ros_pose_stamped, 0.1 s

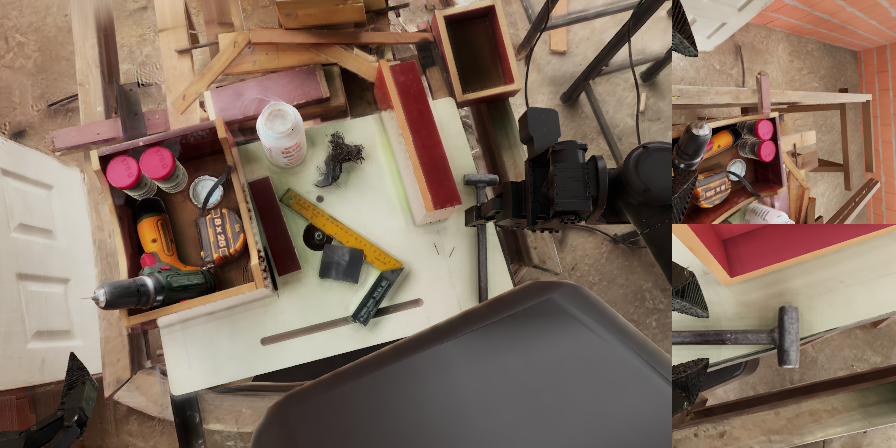R 235 -283 28, 5 13 -99, -39 -91 -14, 39. L 267 348 295, 79 -18 -58, -23 -97 -2, 95. Camera 155 23 923, 19 -7 -98, -36 -93 0
right_pose: {position: {x: 0.2346, y: -0.2827, z: 0.0282}, orientation: {x: -0.977, y: 0.202, z: -0.014, w: 0.068}}
right_gripper: {position: 0.0387}
left_pose: {position: {x: 0.2673, y: 0.3479, z: 0.2953}, orientation: {x: 0.884, y: -0.107, z: 0.453, w: 0.046}}
left_gripper: {position: 0.0946}

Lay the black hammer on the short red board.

right_pose: {position: {x: 0.2344, y: -0.2810, z: 0.0202}, orientation: {x: -0.977, y: 0.202, z: -0.013, w: 0.071}}
right_gripper: {position: 0.0376}
